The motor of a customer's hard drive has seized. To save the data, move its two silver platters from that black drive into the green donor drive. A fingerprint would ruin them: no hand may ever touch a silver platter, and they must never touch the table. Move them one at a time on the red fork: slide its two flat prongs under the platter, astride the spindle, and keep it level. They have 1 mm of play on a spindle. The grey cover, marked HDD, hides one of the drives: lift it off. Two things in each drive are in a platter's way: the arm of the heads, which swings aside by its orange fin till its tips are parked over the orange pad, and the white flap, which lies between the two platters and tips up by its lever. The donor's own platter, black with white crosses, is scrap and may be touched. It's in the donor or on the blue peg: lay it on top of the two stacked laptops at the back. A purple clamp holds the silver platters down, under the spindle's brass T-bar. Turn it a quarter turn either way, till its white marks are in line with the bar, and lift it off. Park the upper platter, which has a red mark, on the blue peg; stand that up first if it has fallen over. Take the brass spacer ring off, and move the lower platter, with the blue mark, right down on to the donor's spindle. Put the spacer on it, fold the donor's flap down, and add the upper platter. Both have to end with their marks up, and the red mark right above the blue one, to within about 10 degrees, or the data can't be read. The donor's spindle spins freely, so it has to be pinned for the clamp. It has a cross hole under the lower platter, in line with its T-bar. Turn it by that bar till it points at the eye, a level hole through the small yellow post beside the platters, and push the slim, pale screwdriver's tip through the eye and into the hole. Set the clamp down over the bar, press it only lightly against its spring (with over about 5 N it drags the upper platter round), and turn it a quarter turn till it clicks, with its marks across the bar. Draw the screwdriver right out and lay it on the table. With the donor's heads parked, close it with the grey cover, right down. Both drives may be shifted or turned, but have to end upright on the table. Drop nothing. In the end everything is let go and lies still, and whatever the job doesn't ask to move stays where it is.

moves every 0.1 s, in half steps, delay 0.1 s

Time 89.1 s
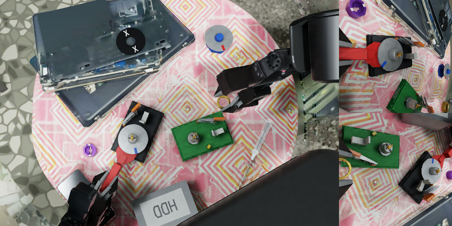C578 R534700298454587482463500593033e629604294 L465713253536566566588500453020e416614166

L498494499
L500488500
L498484499
L497484501
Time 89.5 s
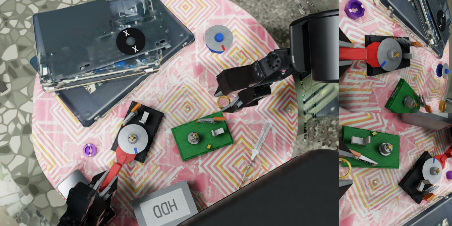C578 R534700298454587482463500593033e629604294 L465711253536566566588499453020e415613166

L497484501
L497480501
L498478499
L500472500
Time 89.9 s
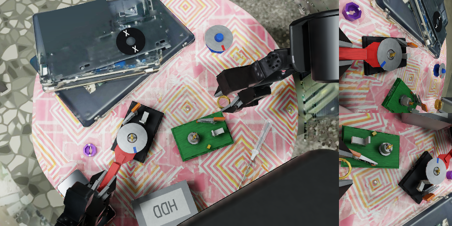C578 R534700298454587482463500593033e629604294 L464707253536566566588499453020e414610165

L500466500
L499478502
L497494501
hold
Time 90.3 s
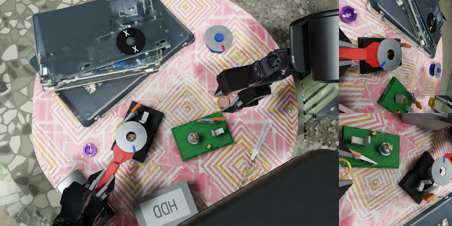C578 R534700298454587482463500593033e629604294 L465702254536566566588500453020e413606165

hold
L528488511502502501490
L557474524502506501490
L565472527501520496490
L551482524503530499490
